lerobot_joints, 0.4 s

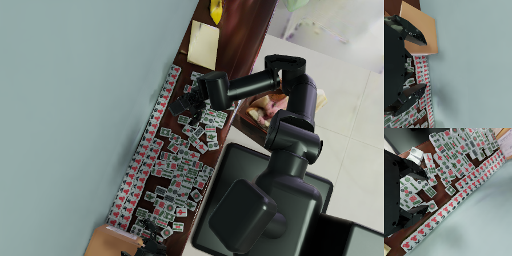R joints -2 -56 19 -125 -17 68 36, 357 -276 83, 22 29 -93, 79 -62 -1, 54. L joints 20 15 19 -162 48 80 18, 375 224 268, 81 -12 -57, -14 -99 1, 82. Camera 231 -30 1489, 5 -14 -99, -93 -36 0
{"right_j1.pos": -2.4, "right_j2.pos": -56.0, "right_j3.pos": 19.2, "right_j4.pos": -124.8, "right_j5.pos": -17.3, "right_j6.pos": 67.6, "right_j7.pos": 36.0, "right_grip.pos": 65, "left_j1.pos": 20.3, "left_j2.pos": 15.4, "left_j3.pos": 18.8, "left_j4.pos": -161.6, "left_j5.pos": 47.6, "left_j6.pos": 79.9, "left_j7.pos": 18.5, "left_grip.pos": 100}

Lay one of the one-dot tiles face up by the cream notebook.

{"right_j1.pos": -27.8, "right_j2.pos": -56.8, "right_j3.pos": 47.0, "right_j4.pos": -112.4, "right_j5.pos": -3.2, "right_j6.pos": 63.1, "right_j7.pos": 52.2, "right_grip.pos": 65, "left_j1.pos": 20.3, "left_j2.pos": 15.4, "left_j3.pos": 18.8, "left_j4.pos": -161.6, "left_j5.pos": 47.6, "left_j6.pos": 79.9, "left_j7.pos": 18.5, "left_grip.pos": 100}
